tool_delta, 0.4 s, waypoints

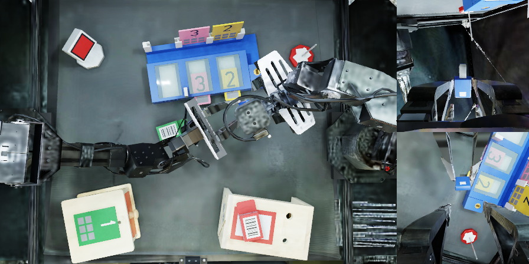R 145 627 98, -26 97 1, -50 -15 85, 42. L 112 702 86, 85 4 52, -51 -15 85, 25. Camera 853, 2 100 5, 100 -2 0

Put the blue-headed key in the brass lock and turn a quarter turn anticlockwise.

R500500500500500500499 L495504508501497502489
